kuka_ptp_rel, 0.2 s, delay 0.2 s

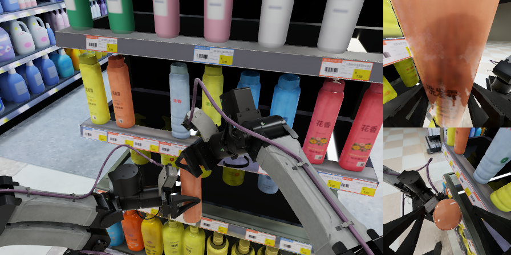R joints 39 62 77 -56 -26 -21, 178 6 343, 25 76 -60, 95 -32 0, 85. L joints -39 43 4 37 24 0, 178 0 209, 46 -89 -2, -89 -46 1, 58. Camera -325 -160 765, 80 26 -55, 31 -95 0

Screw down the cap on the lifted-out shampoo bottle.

R: PTP_REL {A1 -0.19, A2 0.16, A3 0.05, A4 -0.09, A5 -0.29, A6 -0.25}
R: GRIP(45.0)
L: GRIP(17.7)
